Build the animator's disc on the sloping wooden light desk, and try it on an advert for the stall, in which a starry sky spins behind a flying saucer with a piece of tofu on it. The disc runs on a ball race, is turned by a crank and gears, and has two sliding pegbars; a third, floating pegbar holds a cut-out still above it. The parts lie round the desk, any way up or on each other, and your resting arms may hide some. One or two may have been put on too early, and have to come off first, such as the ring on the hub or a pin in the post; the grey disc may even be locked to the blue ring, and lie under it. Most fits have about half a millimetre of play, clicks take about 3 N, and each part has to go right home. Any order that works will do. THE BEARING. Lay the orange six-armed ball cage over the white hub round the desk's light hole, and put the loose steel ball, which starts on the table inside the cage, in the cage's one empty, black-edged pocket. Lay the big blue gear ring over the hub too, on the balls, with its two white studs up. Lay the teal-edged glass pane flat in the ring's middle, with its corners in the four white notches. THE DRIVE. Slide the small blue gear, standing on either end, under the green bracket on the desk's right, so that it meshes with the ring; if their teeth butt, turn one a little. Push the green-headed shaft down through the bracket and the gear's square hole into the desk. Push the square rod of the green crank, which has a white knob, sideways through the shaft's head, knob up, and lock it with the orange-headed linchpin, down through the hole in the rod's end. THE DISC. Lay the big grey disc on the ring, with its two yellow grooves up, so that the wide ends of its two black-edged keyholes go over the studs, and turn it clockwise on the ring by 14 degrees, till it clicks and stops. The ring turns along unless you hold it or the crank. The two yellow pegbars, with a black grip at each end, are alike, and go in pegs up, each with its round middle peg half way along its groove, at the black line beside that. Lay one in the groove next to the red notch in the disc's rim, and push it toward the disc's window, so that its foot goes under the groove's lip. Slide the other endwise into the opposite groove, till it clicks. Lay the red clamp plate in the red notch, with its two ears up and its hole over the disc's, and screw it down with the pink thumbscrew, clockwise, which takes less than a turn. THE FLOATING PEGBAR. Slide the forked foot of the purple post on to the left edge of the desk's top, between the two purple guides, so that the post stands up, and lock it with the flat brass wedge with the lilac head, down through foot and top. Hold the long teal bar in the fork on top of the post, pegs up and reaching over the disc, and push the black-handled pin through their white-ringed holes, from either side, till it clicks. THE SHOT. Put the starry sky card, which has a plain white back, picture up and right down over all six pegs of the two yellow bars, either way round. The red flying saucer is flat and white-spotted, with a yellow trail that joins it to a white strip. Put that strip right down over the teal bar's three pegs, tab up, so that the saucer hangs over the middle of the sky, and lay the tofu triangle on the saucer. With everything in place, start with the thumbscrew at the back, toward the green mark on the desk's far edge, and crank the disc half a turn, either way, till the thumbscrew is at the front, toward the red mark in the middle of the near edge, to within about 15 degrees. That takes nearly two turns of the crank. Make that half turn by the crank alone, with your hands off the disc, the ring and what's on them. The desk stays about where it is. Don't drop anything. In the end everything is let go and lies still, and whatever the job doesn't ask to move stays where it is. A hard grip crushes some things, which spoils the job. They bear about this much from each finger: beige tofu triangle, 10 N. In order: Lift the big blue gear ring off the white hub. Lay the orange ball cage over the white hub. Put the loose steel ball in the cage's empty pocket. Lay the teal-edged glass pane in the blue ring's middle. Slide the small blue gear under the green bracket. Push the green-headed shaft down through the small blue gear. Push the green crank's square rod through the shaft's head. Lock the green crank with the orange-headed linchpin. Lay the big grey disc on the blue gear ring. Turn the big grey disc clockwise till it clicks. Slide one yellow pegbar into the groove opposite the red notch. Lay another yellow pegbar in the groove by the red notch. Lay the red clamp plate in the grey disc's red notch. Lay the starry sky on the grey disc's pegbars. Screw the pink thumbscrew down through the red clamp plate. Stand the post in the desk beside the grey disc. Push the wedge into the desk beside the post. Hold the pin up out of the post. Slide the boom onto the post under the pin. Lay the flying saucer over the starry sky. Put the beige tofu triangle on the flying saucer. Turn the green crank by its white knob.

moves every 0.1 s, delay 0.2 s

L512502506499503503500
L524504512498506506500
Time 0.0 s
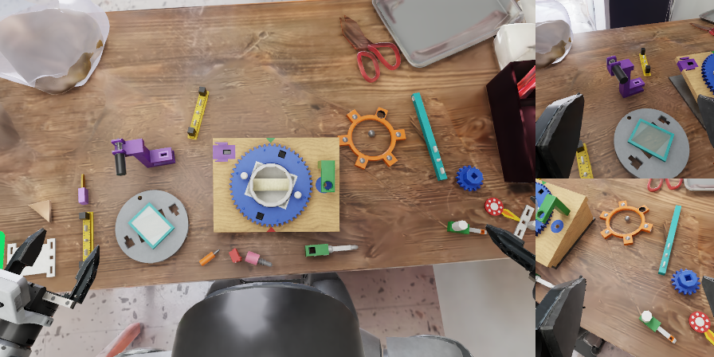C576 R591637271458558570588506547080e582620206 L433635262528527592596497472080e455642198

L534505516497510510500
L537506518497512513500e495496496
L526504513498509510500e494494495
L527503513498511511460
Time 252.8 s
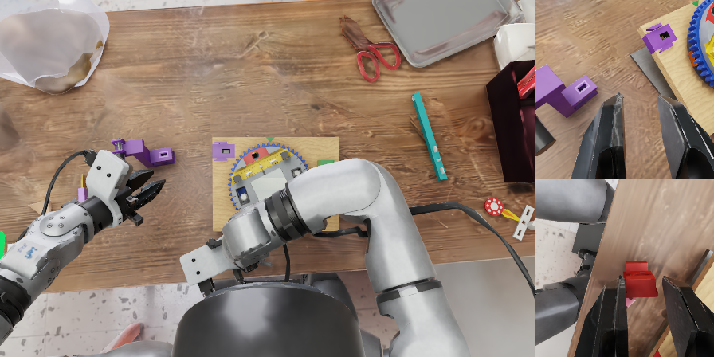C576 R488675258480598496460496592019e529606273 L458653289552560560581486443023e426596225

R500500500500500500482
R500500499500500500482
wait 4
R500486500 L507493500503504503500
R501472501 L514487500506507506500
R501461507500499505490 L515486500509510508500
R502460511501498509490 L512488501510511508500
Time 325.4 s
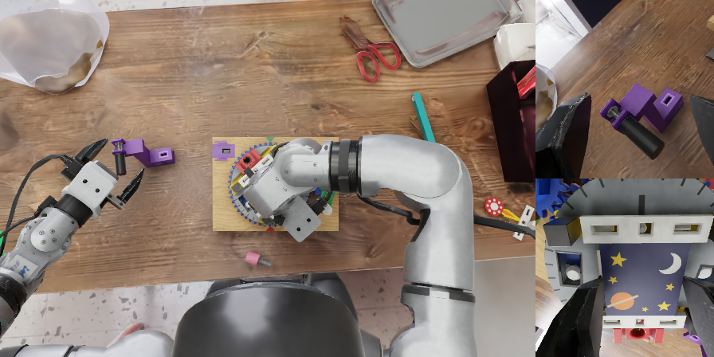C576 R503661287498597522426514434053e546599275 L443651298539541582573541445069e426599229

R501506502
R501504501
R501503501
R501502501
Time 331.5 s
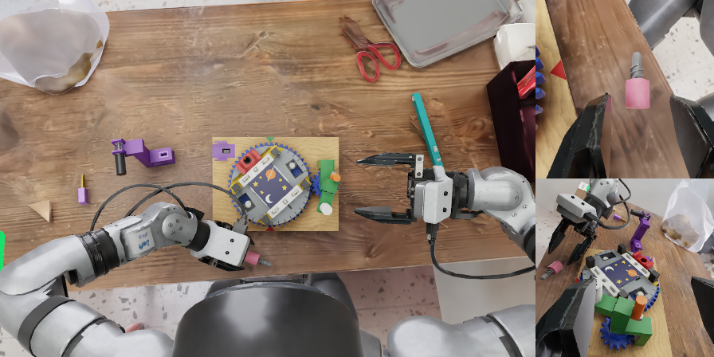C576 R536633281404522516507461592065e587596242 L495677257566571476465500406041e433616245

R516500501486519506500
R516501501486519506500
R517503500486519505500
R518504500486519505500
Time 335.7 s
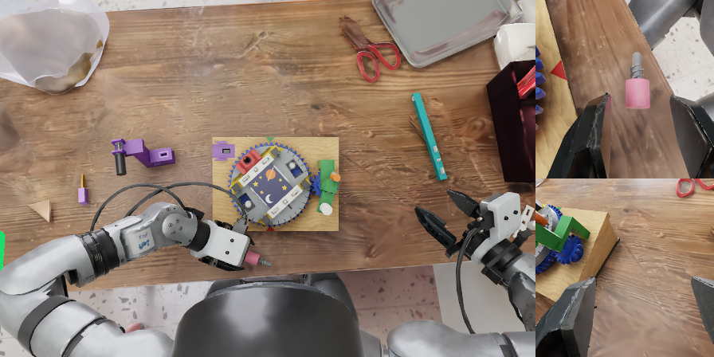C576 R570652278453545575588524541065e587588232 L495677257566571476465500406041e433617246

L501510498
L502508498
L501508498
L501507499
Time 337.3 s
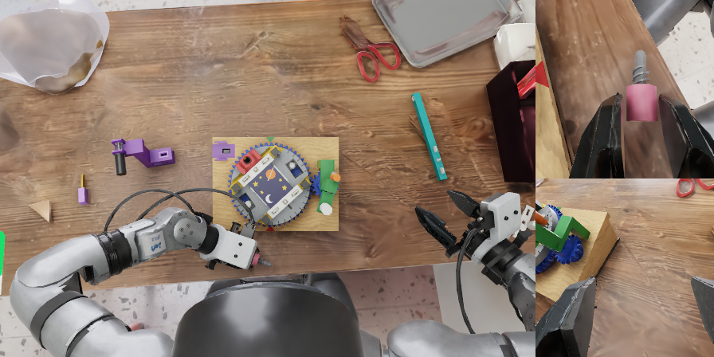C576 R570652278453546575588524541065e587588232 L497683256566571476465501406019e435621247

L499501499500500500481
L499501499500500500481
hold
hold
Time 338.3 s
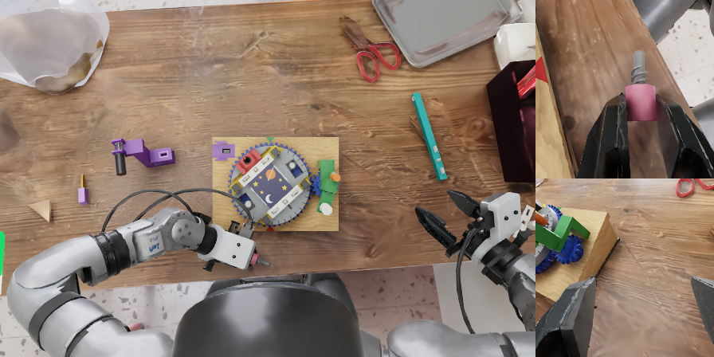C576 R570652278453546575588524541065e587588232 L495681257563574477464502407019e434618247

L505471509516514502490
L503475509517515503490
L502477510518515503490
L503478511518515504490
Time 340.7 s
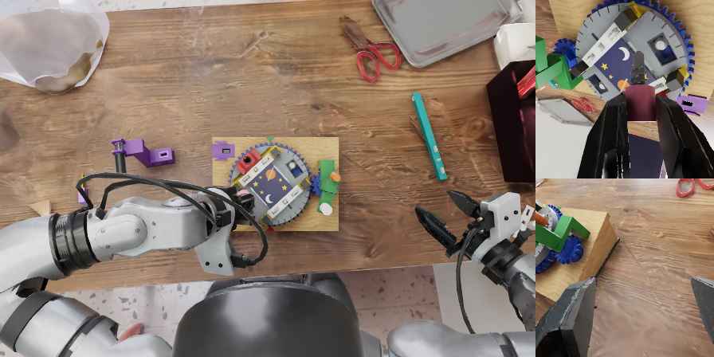C576 R570652278453546575588524541065e587588232 L495646280536586536407531519019e433600250

L502487515520515505490
L502487515520515505490
L503487515520515504490
L502488515520515504490
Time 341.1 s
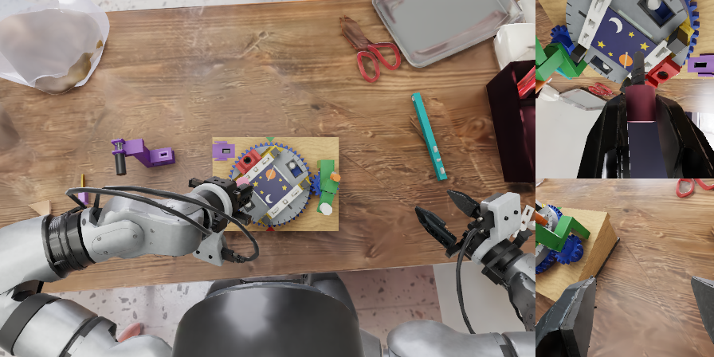C576 R570652278453546575588524541065e587588232 L495643284539579548411519540019e433599249

L502489515520515505490
L502491514519515505490
L502493514519515505490e498508497
L502495515519514505490e497510496
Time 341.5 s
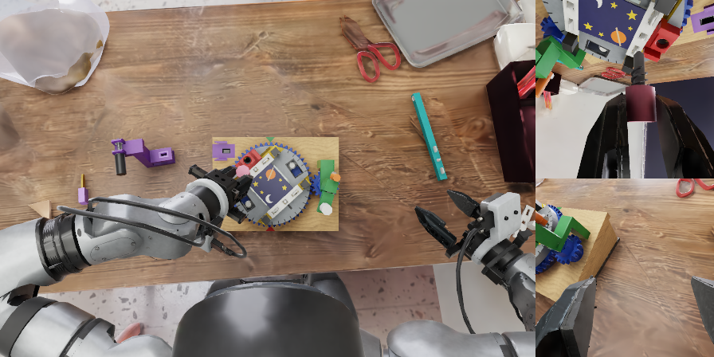C576 R570652278453546575588524541065e587588232 L495640288544570556419504558019e432599248

L502495515518512504490
L503495515517511503490
L502501513513508502490
L501504512511506502490
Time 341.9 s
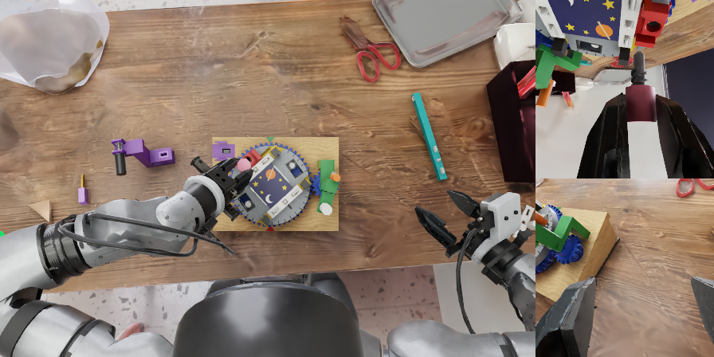C576 R570652278453546575588524541065e587588232 L496641291550562561429489569019e431602247

L501504510508504501490
L502503508505503500490
L502502506503502500490
L502502505
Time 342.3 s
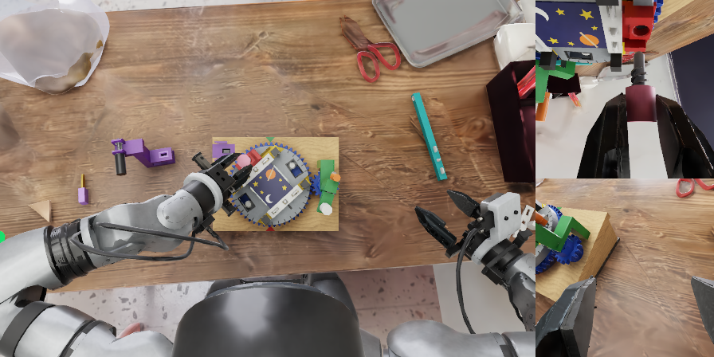C576 R570652278453546575588524541065e587588232 L495644294551558563433482572019e431604246

L502501504
L502501504
L502501505
L502501505503501499490
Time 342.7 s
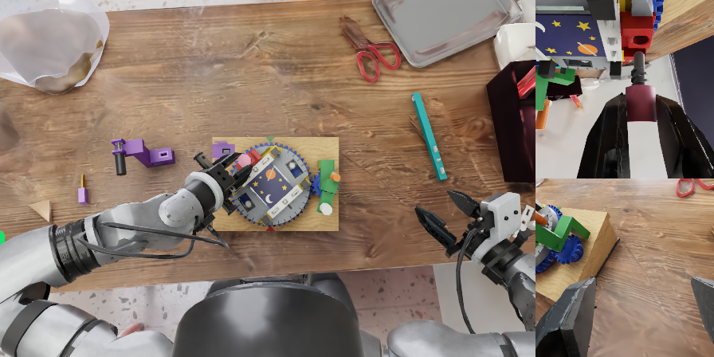C576 R570652278453546575588524541065e587588232 L495647294552558563433481572019e431606246

L502500504
L502497503
L503496503
L502496503
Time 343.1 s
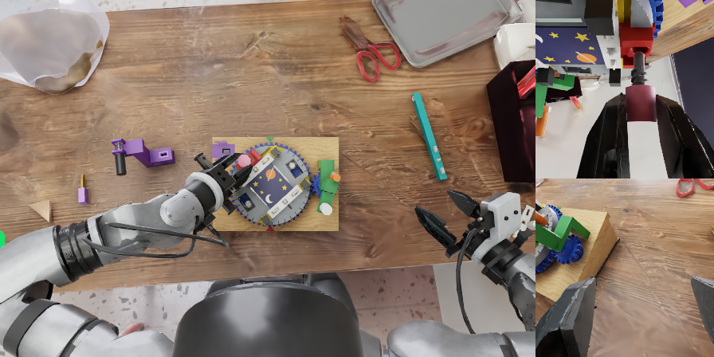C576 R570652278453546575588524541065e587588232 L495648295552558563433481572020e431607246

L502496503
L502495502
L502496502
L501496502
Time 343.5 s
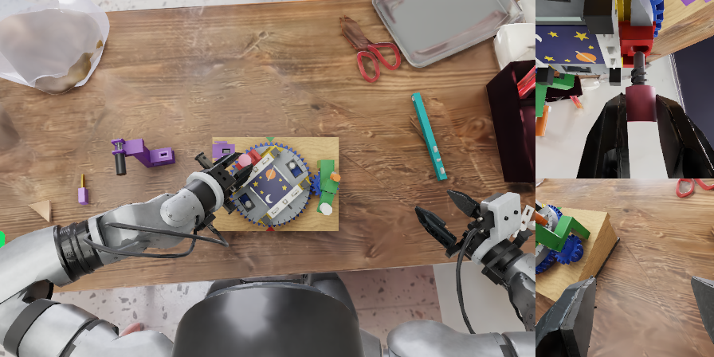C576 R570652278453546575588524541065e587588232 L495648295552557563434481572020e431607247

L501497502
L500498501
hold
hold
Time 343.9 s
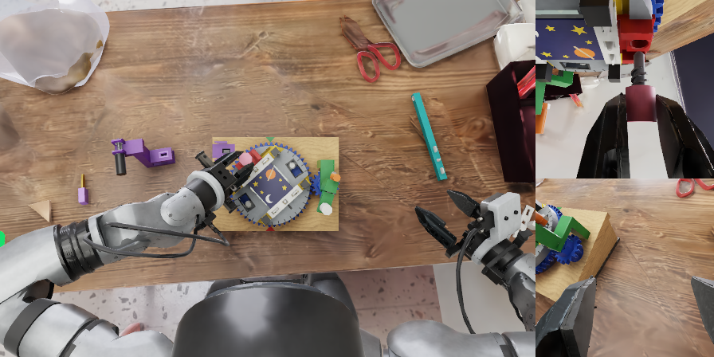C576 R570652278453546575588524541065e587588232 L496647295553557564434480572020e431607247

hold
L500502500
L500504501
L500505501
L500504500
L500503499
L500503498
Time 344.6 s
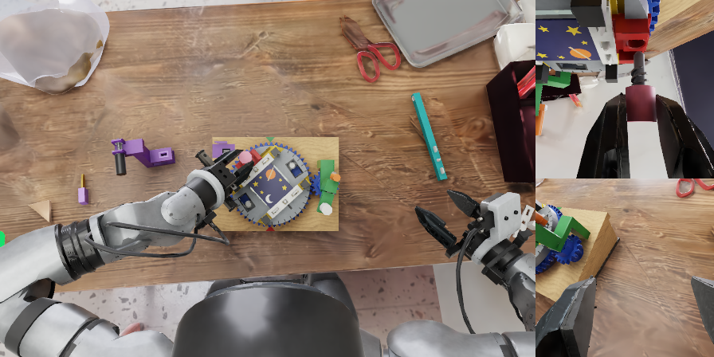C576 R570652278453546575588524541065e587588232 L496648296552556564434479572020e432607247

L500503498
L500503498
L500502499
hold
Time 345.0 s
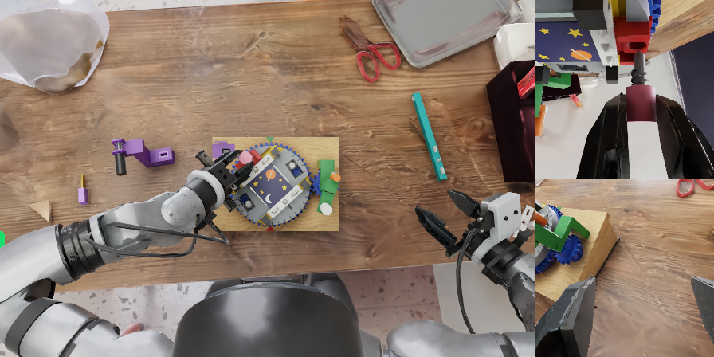C576 R570652278453546575588524541065e587588232 L496648296552556564434480572020e432607247

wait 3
L500502500
L500503501
L501504501
L501504501
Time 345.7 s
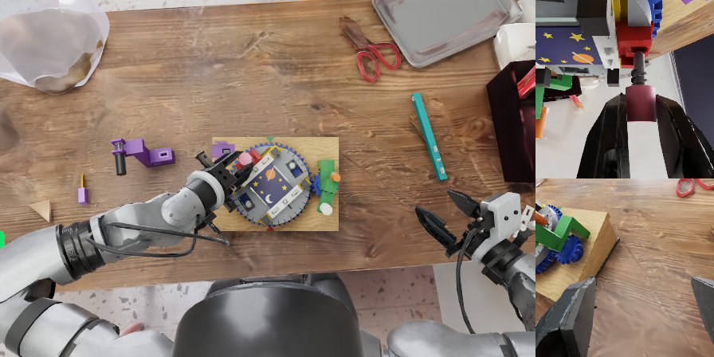C576 R570652278453546575588524541065e587588232 L496649296552557564434480572020e432608247

L500505501
L500505502
L500505502
L500504502
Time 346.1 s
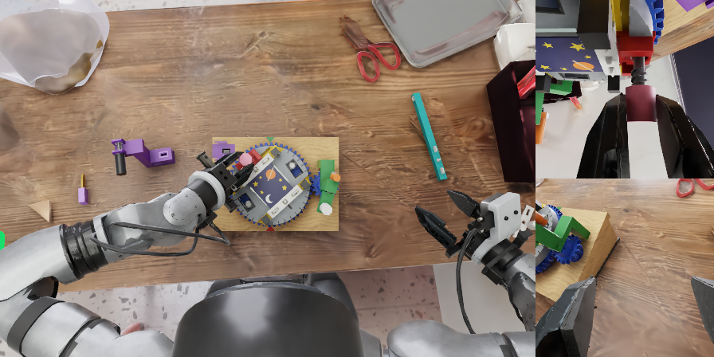C576 R570652278453546575588524541065e587588232 L496651296552557564434480572020e432609247

L500504501
L501504501
L501505502e502497504
L500504502e502495504
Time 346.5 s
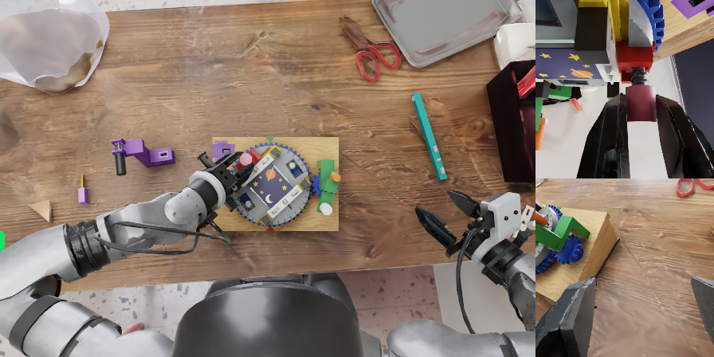C576 R570652278453546575588524541065e587588232 L496652297552557564434480572020e432609247

L500505501
L500506501
L500505501
L500503500
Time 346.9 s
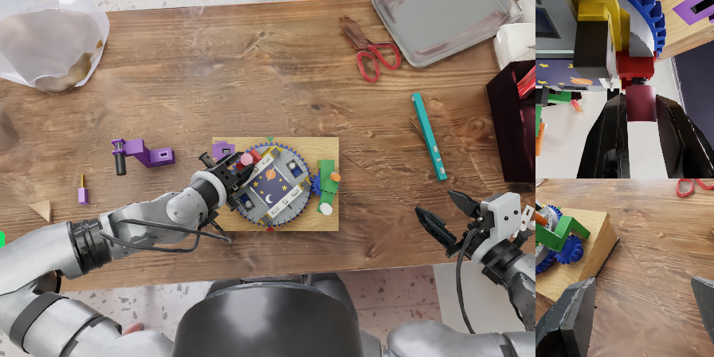C576 R570652278453546575588524541065e587588232 L496654297552556564434480572020e433609248

hold
hold
hold
L500501500500500500514
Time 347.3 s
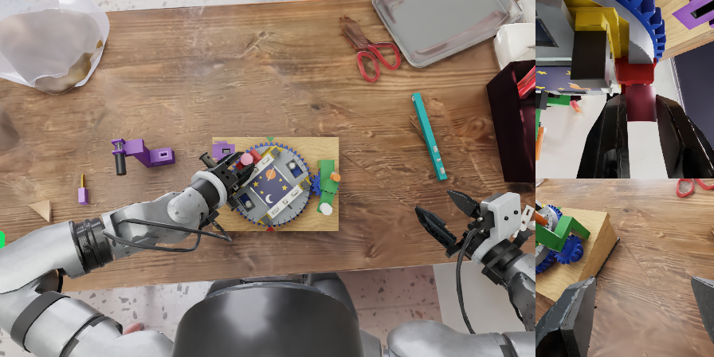C576 R570652278453546575588524541065e587588232 L496655297553556564434480572020e433610249

L500501500500500500513
L500500500500500500510
hold
hold
hold
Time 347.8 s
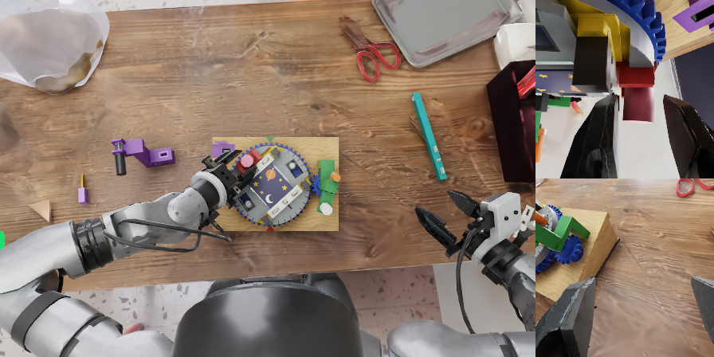C576 R570652278453546575588524541065e587588232 L496655297552556564434480572031e432609248

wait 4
L497488494
L494477488
L494474486496493497500
L497478487492487494500
L498485490490482492500
L497489494489481491500
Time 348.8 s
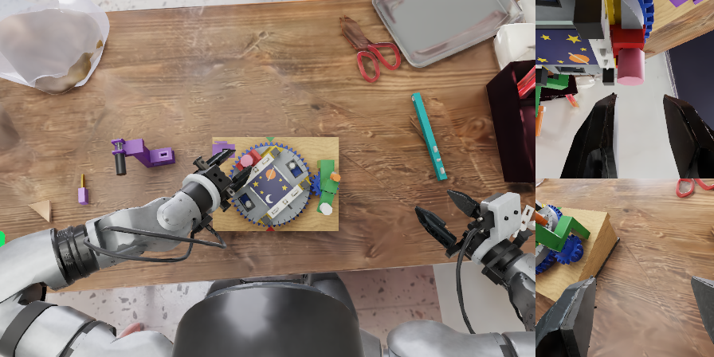C576 R570652278453546575588524541065e587588232 L494646294550556567428483568031e431605246

L498492496489480491509
L499492497489480491509
L499494497489480491500
L498495498489480491500
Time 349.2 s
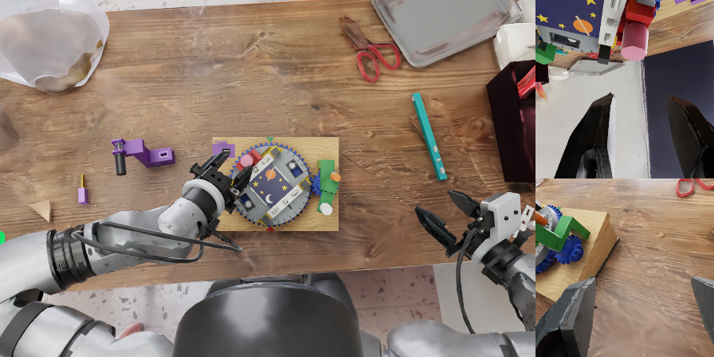C576 R570652278453546575588524541065e587588232 L493641293539558571414497550039e431604247

L498495498489480491500
L498495499490479491500
L498496499490479491500e509513511
L498496499490479491500
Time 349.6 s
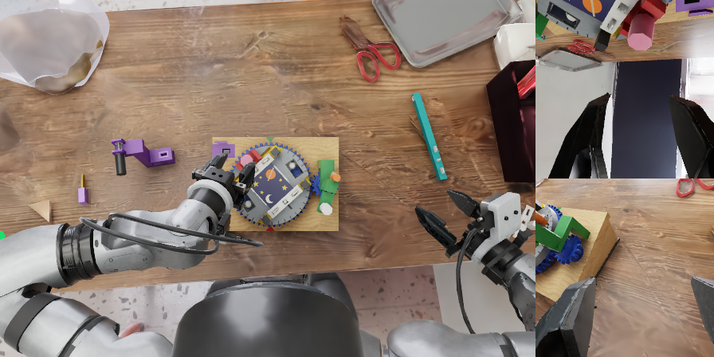C576 R570652278453546575588524541065e587588232 L493639293529563572405511528039e434605250

L497496500490479491500
L497496500490480492500
L497498500489480492500
L498498500490479492500
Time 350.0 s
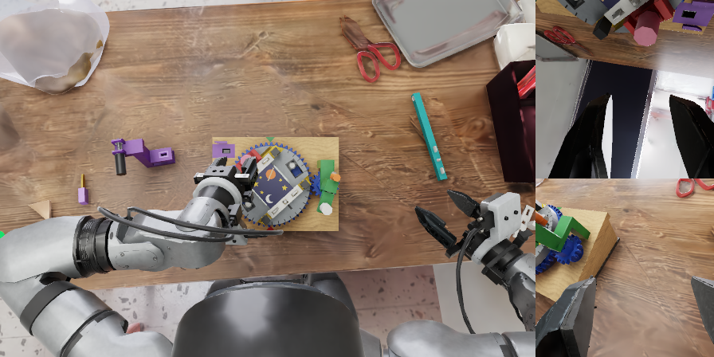C576 R570652278453546575588524541065e587588232 L493637292519568571403524503039e438609255

L497498501490479492500
L497498501490479491500e513486514
L497499501490478491500e512473514
L496504499488478492500
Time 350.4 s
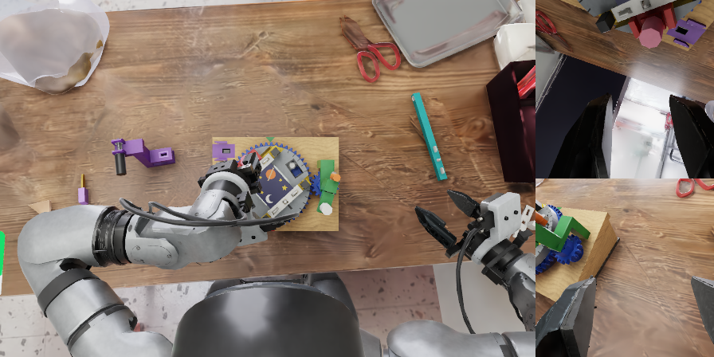C576 R570652278453546575588524541065e587588232 L494634293511573567408534478039e443609260

L496509497486479492500
L496508498487479493500
L497506500488478493500e516481508
L497505500489478492500
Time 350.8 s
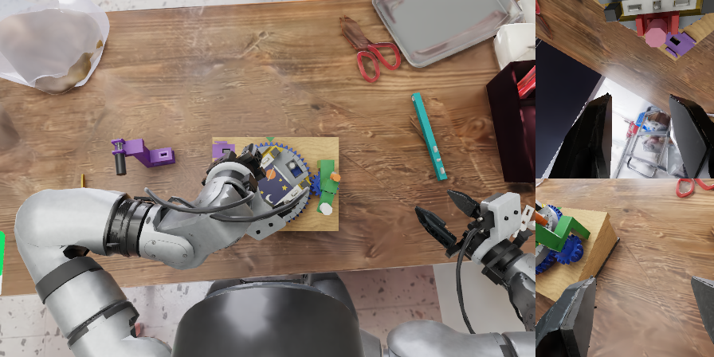C576 R570652278453546575588524541065e587588232 L494634292504580560420539454039e447601264

L496506501489477492500
L497504501489478492500
L497504502490478492500
L498504502490478492500
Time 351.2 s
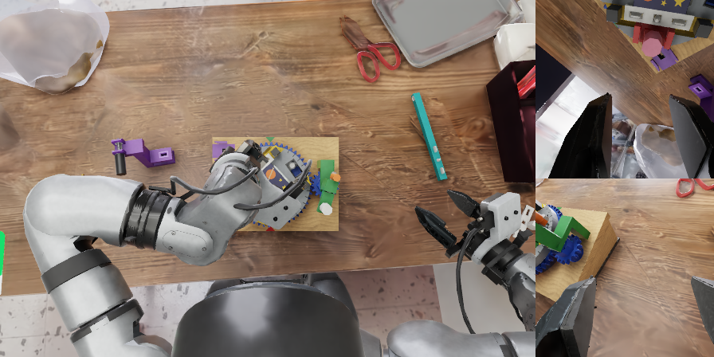C576 R570652278453546575588524541065e587588232 L494634292499587550438539431039e452596266

L500504502491479491500
L500504503491479491500
L500506503491479491500
L500508503491479492500
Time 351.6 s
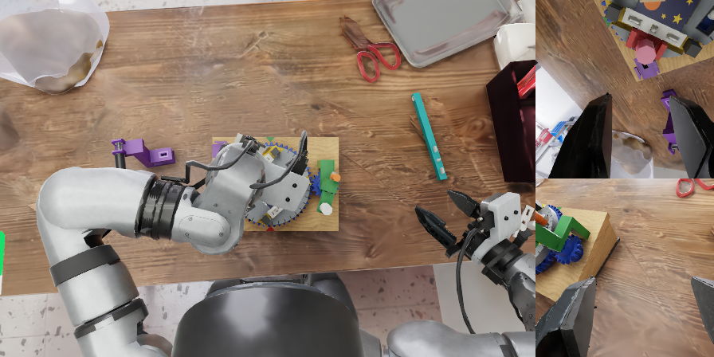C576 R570652278453546575588524541065e587588232 L494636292497592540461535415039e456595268

L500510503492481493500
L500511504493484494500
L499513504495487495500e503504501
L500513504497491496500e502504501
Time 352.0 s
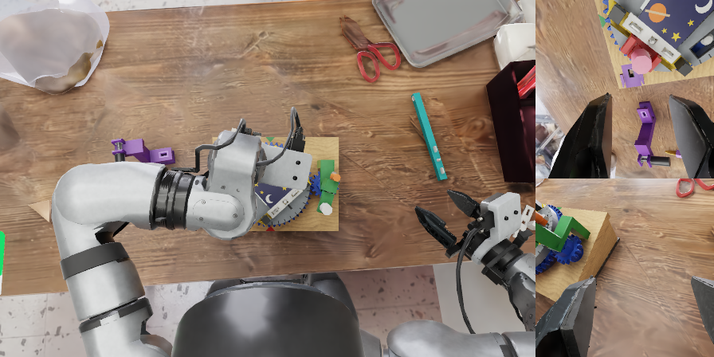C576 R570652278453546575588524541065e587588232 L494640293498596530483529406039e458597269

L500512501496493498500
L501510503498496498500
L500509504
L499507504
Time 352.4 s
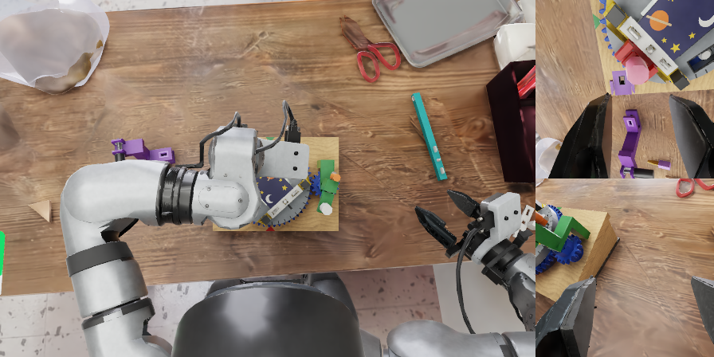C576 R570652278453546575588524541065e587588232 L494644293499597526492525404039e459599269

L500505504
L501504504
L501504504e502499500
L500504505
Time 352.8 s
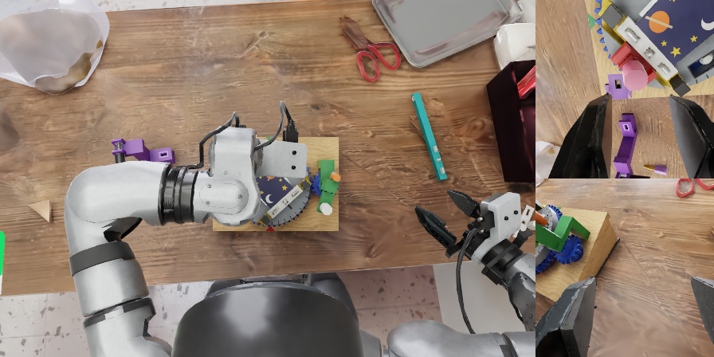C576 R570652278453546575588524541065e587588232 L494647294499597524493524403039e459601269

L500504501
L500502503
L500501502
hold
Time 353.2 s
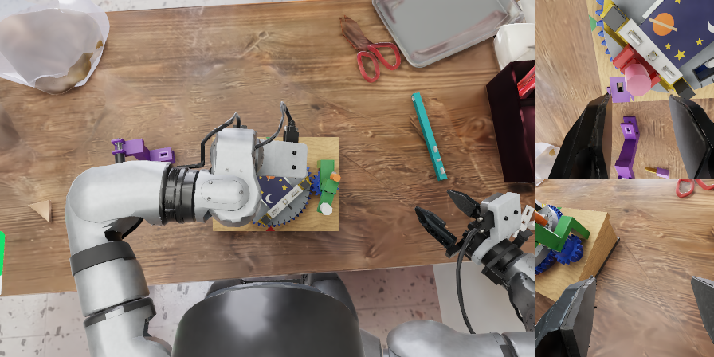C576 R570652278453546575588524541065e587588232 L494648295499597526493526404039e459602269

hold
hold
hold
hold
hold
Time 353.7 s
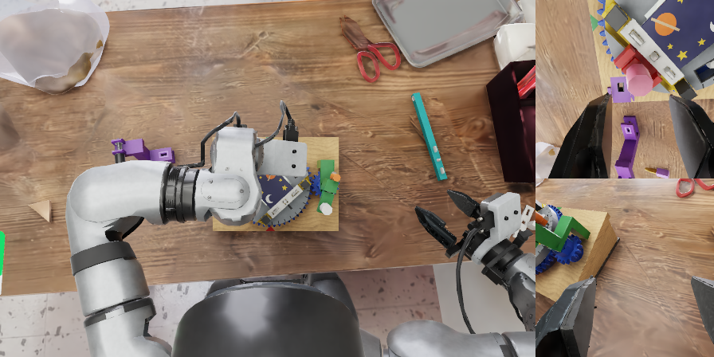C576 R570652278453546575588524541065e587588232 L494648295499597526494526404039e459602269

hold
L500506501
L500510503500501501500
L501509503
L500507504
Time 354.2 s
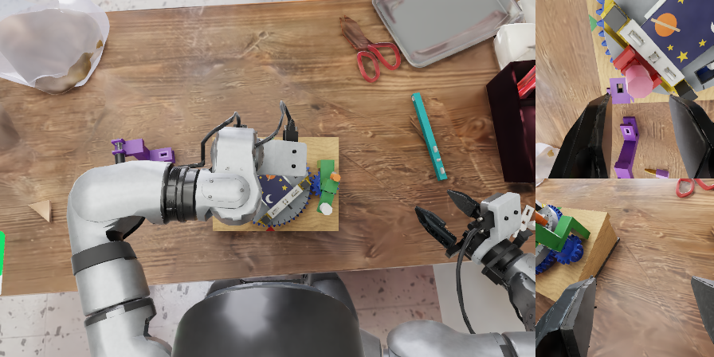C576 R570652278453546575588524541065e587588232 L494650295499597524494524403039e459603269

L499507504
L499506505
L500505504
L500503504
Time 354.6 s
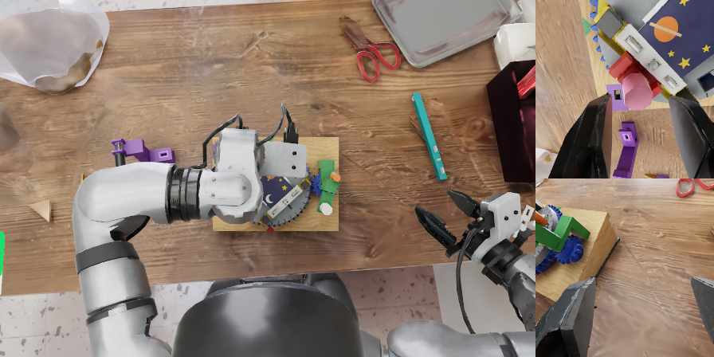C576 R570652278453546575588524541065e587588232 L494652295499597524493524403039e460605269

L499504503
L499504503
L499505503
L499503503
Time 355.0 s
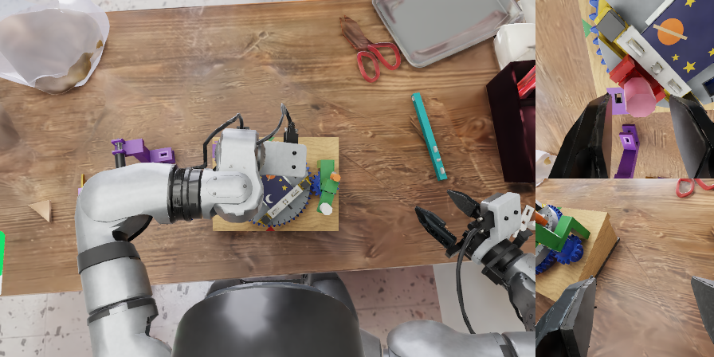C576 R570652278453546575588524541065e587588232 L494654296499597524493524403039e460606269

L500501503
L500499502
L500499502
L499499502
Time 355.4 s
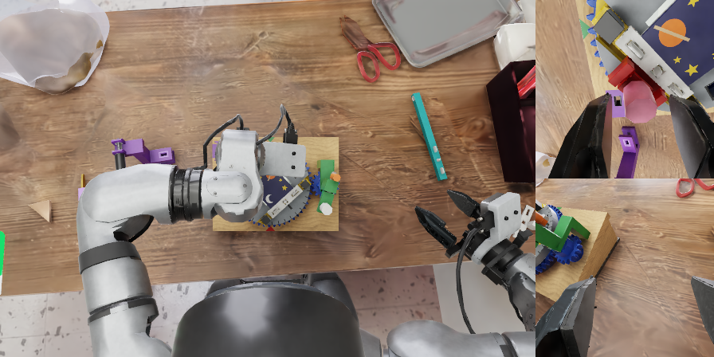C576 R570652278453546575588524541065e587588232 L495655296499597524493524403039e460607269

L499499502502501500460
L499499502502501500460
L499500501501501500476
L500500501500500500481
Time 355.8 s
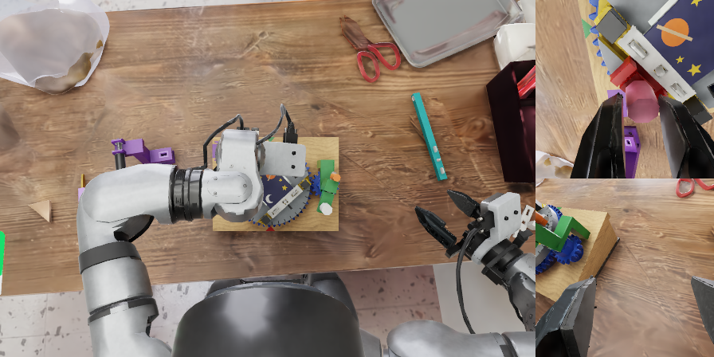C576 R570652278453546575588524541065e587588232 L494655297499597526493525404020e460607269

L500500501500500500481
L500500500500500500481
hold
hold
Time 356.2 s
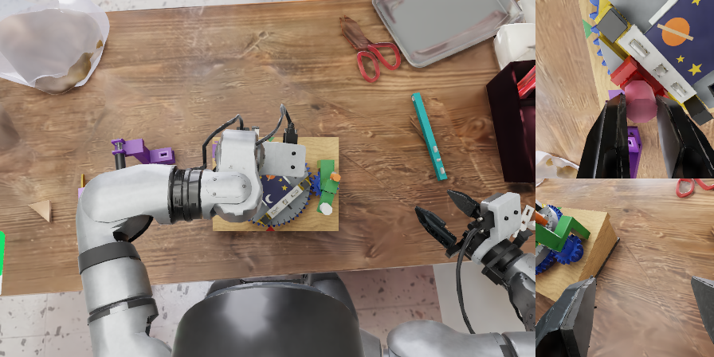C576 R570652278453546575588524541065e587588232 L494655297499597526492526404020e459606269

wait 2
L499500500500513504490
L500501501500527508490
L500502500500537510490
L500502500500539511490
L500502499500539511490
L500502498500539512490
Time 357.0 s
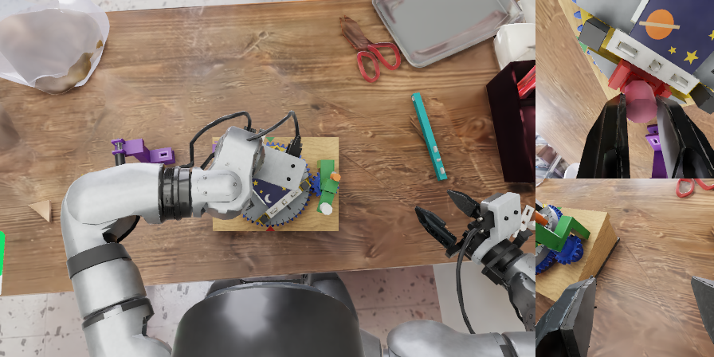C576 R570652278453546575588524541065e587588232 L495655297500596527455524414020e456603268

L500502498499540512490
L500502498499540512490
L500502498499539511490
L500503499499539511490
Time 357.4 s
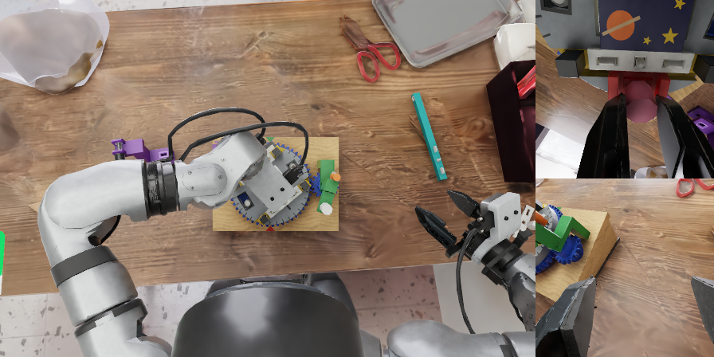C576 R570652278453545575588524541065e587588232 L495655297499596528417515446020e453599267

L500504499499539511490
L500504499498539511490e504500502
L499504498498538512490e506501502
L499503498498538512490
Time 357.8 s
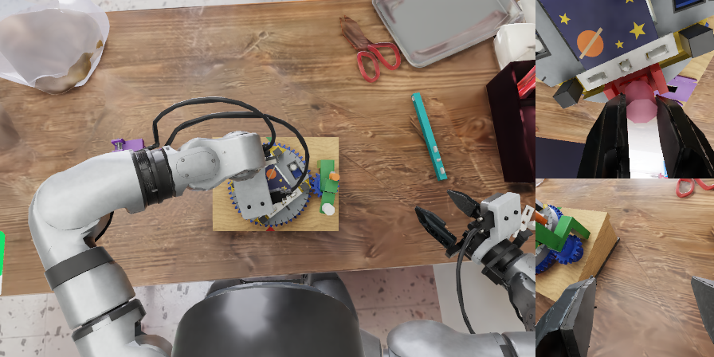C576 R570652278453545575588524541065e587588232 L495655298501596528400503491019e454596267

L497503497498538512490
L497503496498538512490
L497503496498538512490
L497503497498538512490
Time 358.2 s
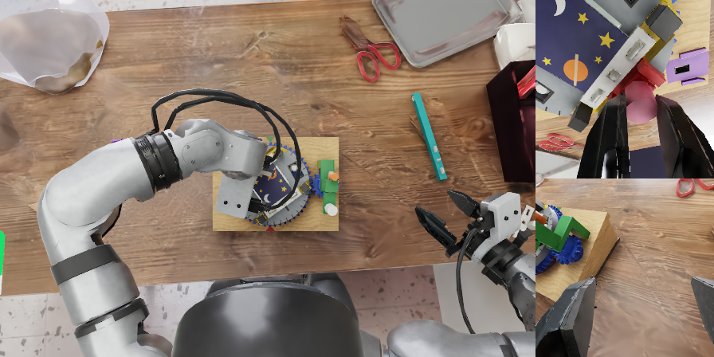C576 R570652278453545575588524541065e587588232 L496655298501596528408490538019e457595268

L497504497498538512490
L497504497498538512490
L497503497498538512490e507505503
L497503497499538513490e506502502
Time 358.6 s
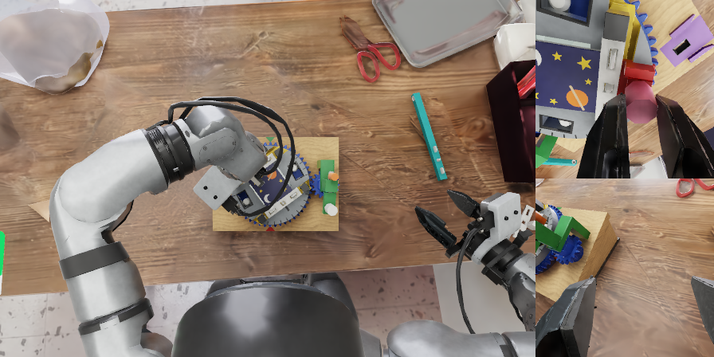C576 R570652278453545575588524541065e587588232 L496655298502596528438479575020e461593269

L497502498499538513490
L497502497499539513490
L498503497499539513490
L499504499499539512490
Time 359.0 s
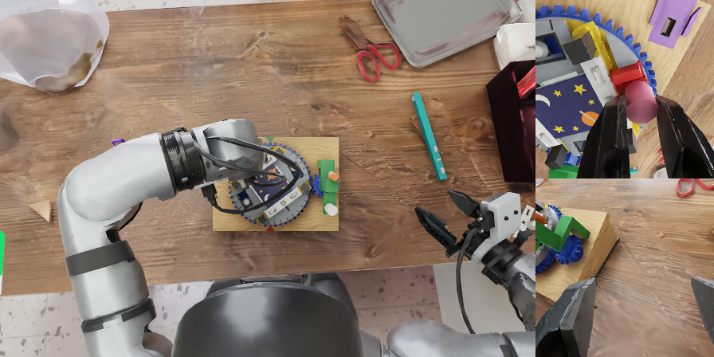C576 R570652278453545575588524541065e587588232 L496656298502596527482474595020e463590269

L498506499499539512490
L497509499499539511490
L494511498497524507490
L493510497496509503490
